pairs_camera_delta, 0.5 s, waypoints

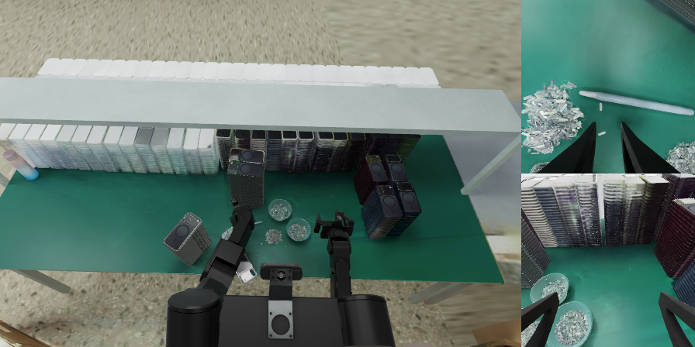R 283 175 1207, 2 -56 83, 100 4 0, 99. L -85 250 1420, -4 50 86, 91 -34 24, 24. Camera 1356, 1 -57 -82

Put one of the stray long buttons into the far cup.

L: position x=-8 y=+16 z=+25 rotation rx=+0.8 ry=+0.1 rz=-0.6 grip=+1
